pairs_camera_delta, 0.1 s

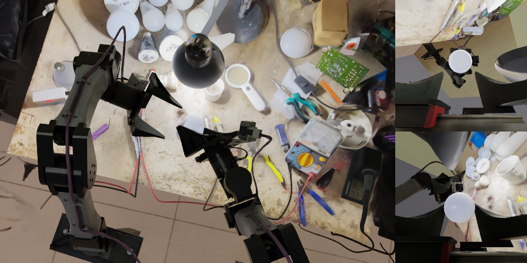R -17 -8 1032, -45 -87 19, 47 -4 88, 75. L -71 -29 1020, 86 34 39, 48 -81 -34, 86. Camera 1154, 0 -21 -98

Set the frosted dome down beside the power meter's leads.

R: position x=+0 y=+0 z=+0 grip=-10 | L: position x=+18 y=+7 z=+3 rotation rx=+0.8 ry=+0.0 rz=-0.1 grip=+1
